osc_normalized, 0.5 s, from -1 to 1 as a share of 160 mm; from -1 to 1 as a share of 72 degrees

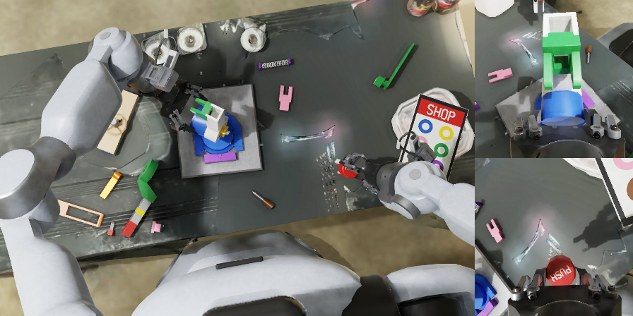R 273 -287 103, 30 23 -93, -72 -59 -38, 44. L 442 25 122, -35 -45 -82, -80 61 0, 64. Camera 118 1 1500, 16 -3 -99, -18 -98 0

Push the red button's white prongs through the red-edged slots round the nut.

[0.146, 0.347, 0.158, 0.172, -0.217, 0.045, 1.00, 0.000, 0.000, 0.000, 0.000, 0.000, 0.000, 0.50]
